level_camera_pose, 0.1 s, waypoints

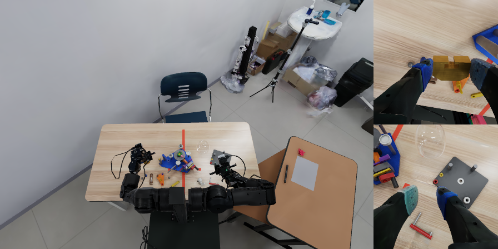R 182 1151 436, -26 64 73, 94 0 33, 20. L -280 1234 484, 6 98 18, 93 -12 36, 42. Camera 1359, -1 85 53, 100 1 0
R545788359474564573594500533020 L430809371506598518593488536042

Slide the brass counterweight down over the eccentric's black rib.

R546788359474564572594500534021 L440804374511597519597486517000
